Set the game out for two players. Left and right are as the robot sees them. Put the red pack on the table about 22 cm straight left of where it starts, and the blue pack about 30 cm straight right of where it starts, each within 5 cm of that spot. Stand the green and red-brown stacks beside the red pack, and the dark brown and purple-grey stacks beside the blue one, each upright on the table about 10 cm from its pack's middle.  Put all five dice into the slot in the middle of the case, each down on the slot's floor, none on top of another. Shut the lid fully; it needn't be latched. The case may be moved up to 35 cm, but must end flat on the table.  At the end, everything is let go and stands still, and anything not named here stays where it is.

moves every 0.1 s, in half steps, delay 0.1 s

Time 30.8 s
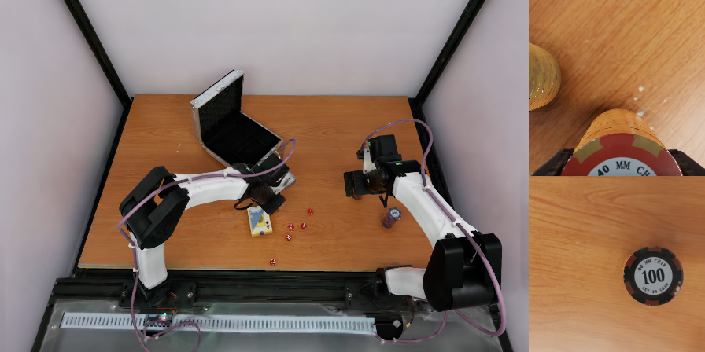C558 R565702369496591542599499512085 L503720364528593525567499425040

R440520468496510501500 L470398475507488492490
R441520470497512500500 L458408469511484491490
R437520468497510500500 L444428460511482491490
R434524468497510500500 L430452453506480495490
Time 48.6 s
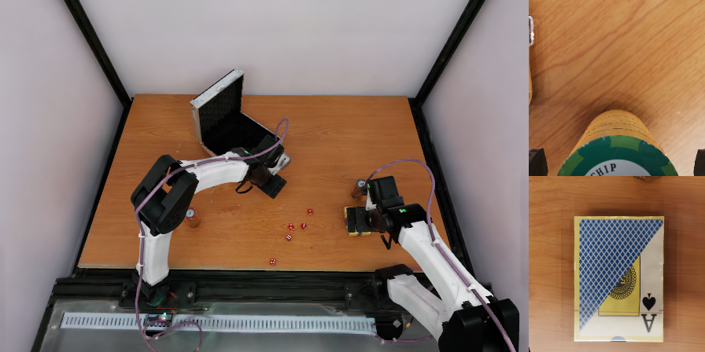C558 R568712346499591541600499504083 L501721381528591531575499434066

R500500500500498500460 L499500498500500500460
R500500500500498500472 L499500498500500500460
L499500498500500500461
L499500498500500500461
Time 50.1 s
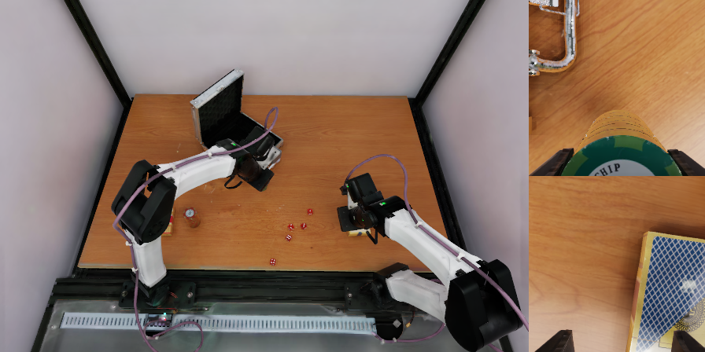C558 R556716350493592538598500519042 L493709379525592531578500437040

R426486558512492506500 L410442499503472498490
R441490548511494504500 L423448499503474498490
R441488548512496506500 L420456501505472496490
R440488549512494506500 L416468499505472496490
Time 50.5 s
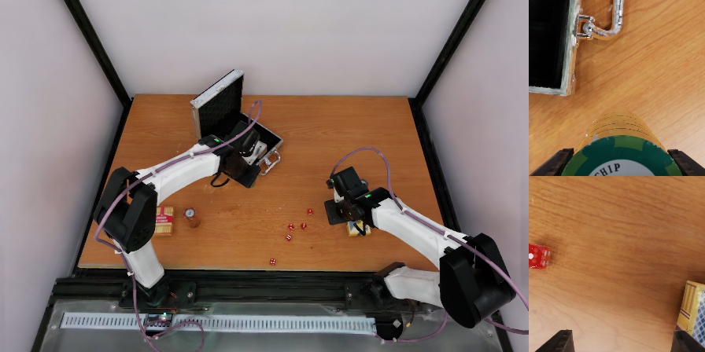C558 R547716355489592539597500526042 L482703379522592533584500446040

R426488555512492506500 L401478496503468498490
R438488548511494507500 L416474502505472496490
R438488548511494507500 L420472504508472497490
R437488546511492507500 L421476503508472497490
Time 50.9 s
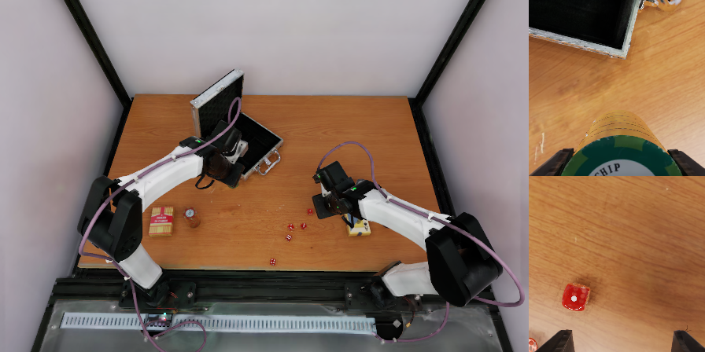C558 R538715361486591540595500532042 L470702378517592535591500458040

R424490552511488507500 L406480500506468498490
R435492543509490505500 L420480504506472498490
R434492542509490505500 L419480500507472499490
R431490541509488505500 L419482494506472498490
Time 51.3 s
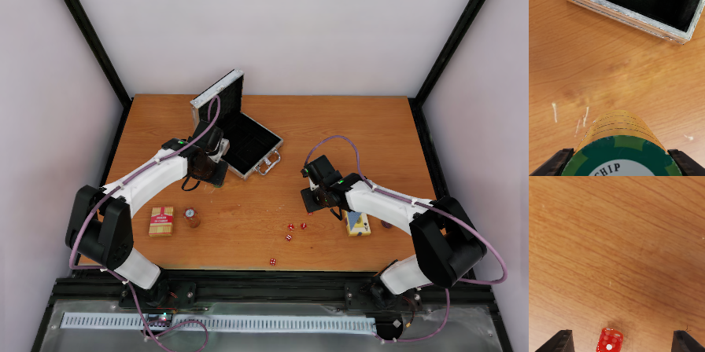C558 R530715366483590540593501537042 L458702378512592537595500470040

R420490547509484505500 L406484487506470498490
R434492539509486505500 L421482493506474498490
R434494539508486507500 L422482487507474499490
R430494537508484507500 L422486482507474499490
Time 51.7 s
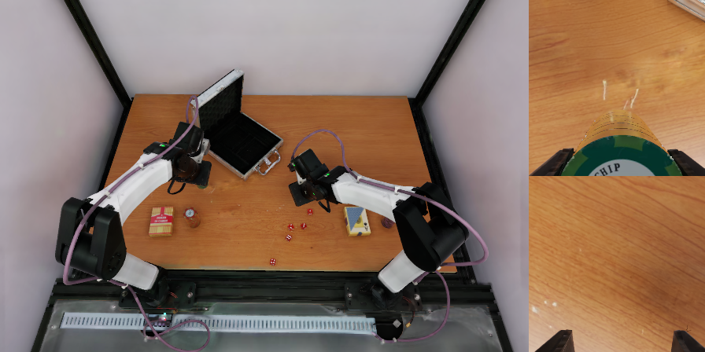C558 R521715371480589541591500543042 L446701377507592539599500483040

R416494545508480507500 L411490473504468499490
R429494535508482507500 L424486481507472499490
R427494534508482507500 L426484476506474501490
R427494534506482505500 L425488469506474501490
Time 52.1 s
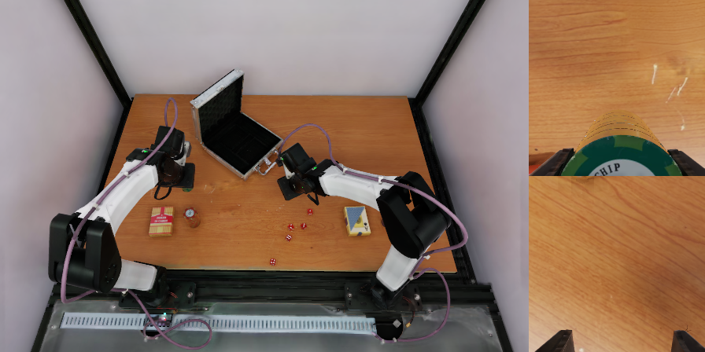C558 R513715376476588541587500549042 L435701373502592540600500497040

R415494541508480507500 L415492459504470499490
R429496532505484506500 L427492465503474500490
R432500527504484505500 L432492464503476500490
R429498530504482505500 L432494462503476500490
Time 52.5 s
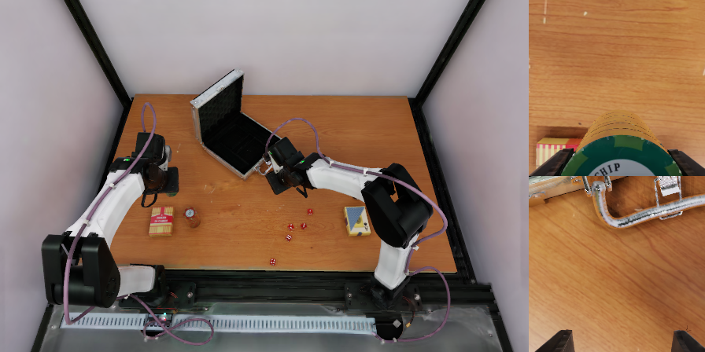C558 R504715381473587541584500555042 L425701369496591540600500510040

R417496537505480506500 L420496453503472500490
R433502524502482503500 L435496459503476500490
R435506520501482502500 L439500461503480500490
R435508520501482502500 L438508462503480500490
